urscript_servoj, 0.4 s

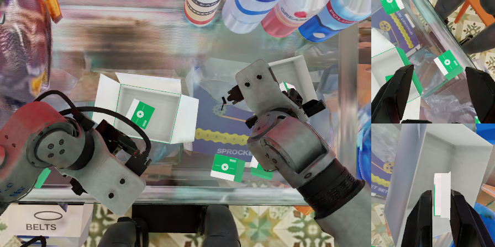R joints -104 -51 84 18 108 74 -37, 356 -193 40, 42 -34 -84, 46 -72 52, 13. L joints -131 62 -117 2 -58 -6 -77, 239 64 111, -31 -39 -86, -79 61 0, 55. Camera 301 3 699, 1 -5 -100, 3 -100 5
servoj([-1.8154, -0.8847, 1.4740, 0.3071, 1.8817, 1.2965, -0.6506]) # right
rq_move(214) # right
servoj([-2.2864, 1.0843, -2.0503, 0.0378, -1.0105, -0.0974, -1.3407]) # left
rq_move(83) # left

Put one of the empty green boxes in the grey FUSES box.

servoj([-1.7759, -0.8757, 1.3972, 0.3232, 1.8559, 1.3475, -0.6881]) # right
rq_move(182) # right
servoj([-2.4606, 1.2476, -2.2059, -0.1140, -0.8699, -0.0571, -1.3302]) # left
rq_move(81) # left
